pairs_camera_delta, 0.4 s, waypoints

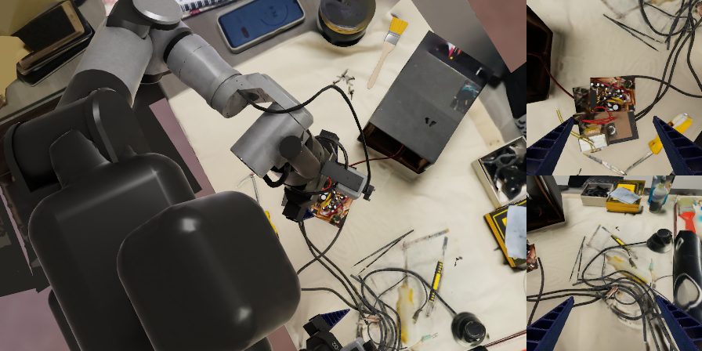R 179 284 1282, 63 -39 66, 61 79 -11, 103. L 110 25 1322, 37 33 87, -43 89 -15, 101. Camera 1410, 0 -17 -99

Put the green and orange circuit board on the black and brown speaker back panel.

L: position x=+0 y=-1 z=-5 rotation rx=+0.0 ry=+0.3 rz=+0.1 grip=+1
